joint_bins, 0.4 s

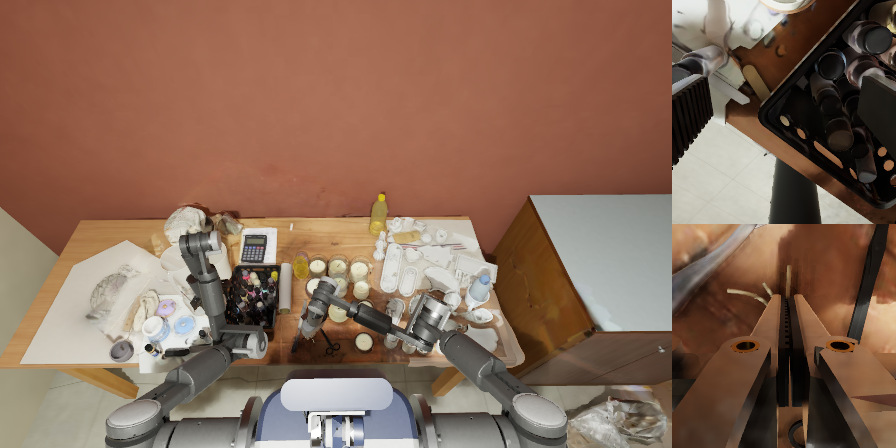R joints -41 107 27 -68 33 95 27, 394 87 26, 13 11 -99, 64 -77 0, 1. L joints -130 -106 88 -103 23 146 -31, 450 410 172, -7 0 -100, 65 -76 -5, 74. Camera -68 1 1277, 62 -1 -79, -2 -100 0

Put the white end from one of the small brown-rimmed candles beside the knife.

142 121 136 115 143 146 114 89 128 128 128 128 128 128 128 251
